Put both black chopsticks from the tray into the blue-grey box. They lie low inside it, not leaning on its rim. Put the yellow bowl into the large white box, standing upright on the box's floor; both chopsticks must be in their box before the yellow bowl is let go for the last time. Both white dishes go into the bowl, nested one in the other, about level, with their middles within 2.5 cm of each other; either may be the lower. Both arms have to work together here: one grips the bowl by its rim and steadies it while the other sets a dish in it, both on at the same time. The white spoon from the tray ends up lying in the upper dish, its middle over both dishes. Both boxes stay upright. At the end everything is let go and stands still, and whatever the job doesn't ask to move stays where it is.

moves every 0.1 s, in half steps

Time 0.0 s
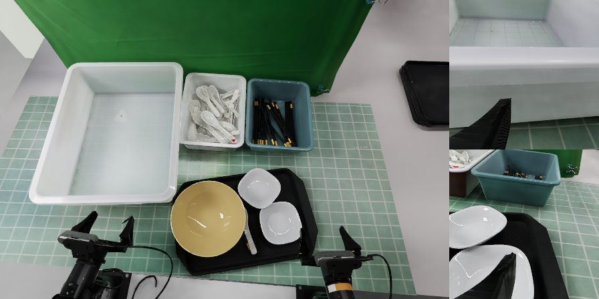C564 R569682276501531595599489503100 L427684286518533593598490484099

R500502500484500497460 L509508491493510509460
R500502502468498494460 L519514485483520519460
R496502504455498493460 L525514478480528525460
R496500506454496495462 L524510474478532530471
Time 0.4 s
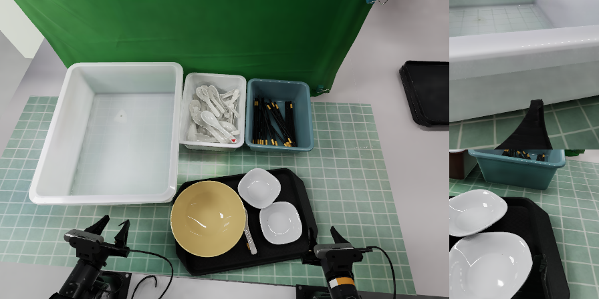C564 R569683276501547588599488505046 L430687283525543587597497474046

R493504509452496497475 L522506474480532531485
R491506511450496499491 L520504477482532533500
R487510515450496503500 L518500477486534533500
R485510519450494507500 L518498477486536531500
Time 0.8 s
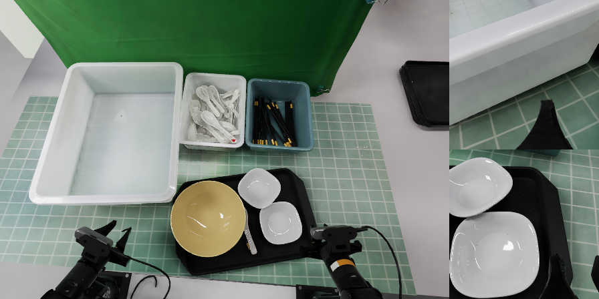C564 R567684278499570571599491510029 L433689279531556577589512456037

R482512523453494511500 L519498479488536531500
R480512525453494515500 L513496483490534531500
R476514530455496519500 L513494485492534533500
R478516532455498521500 L513490487494536532500
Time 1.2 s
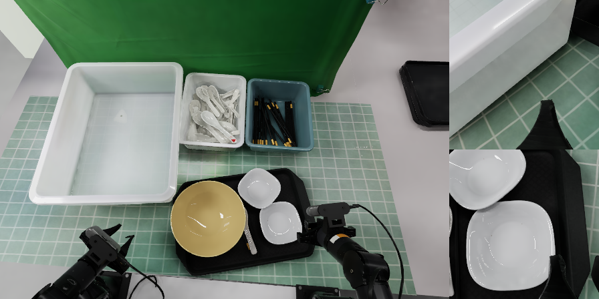C564 R564686282491586550599503513029 L435690275535566566575523438037

R474518536458498525500 L515488491496536532500
R473520538458498529500 L516488493498538532500
R471520544462498533500 L518488495500538532500
R471522548464500535500 L520488495502538532500
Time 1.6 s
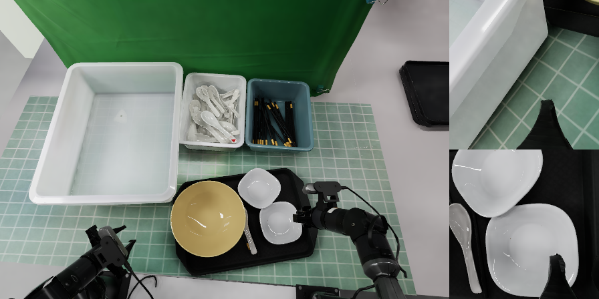C564 R560690289476593527597522509029 L437690273535574558555534424037

R473522552467502538500 L522486497504538530500
R474522556471502540500 L526484498504538530500
R476524560473504544500 L530484498506538528500
R478524562477506546500 L532484498508540528500
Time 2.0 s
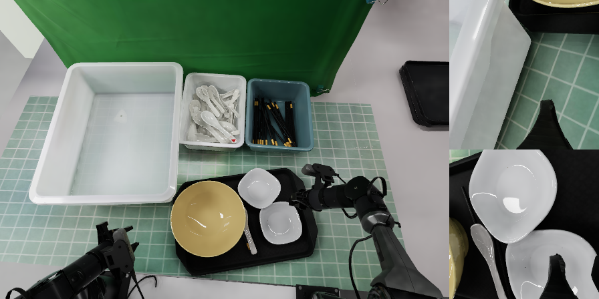C564 R556695299456589513590544500029 L441689272535578552530543415037

R484524565481508545500 L536486498510540527500
R489524569483510547500 L540486497510540527500
R491514547490506533500 L544486497510538523500
R494504522495502518500 L546486495510538523500
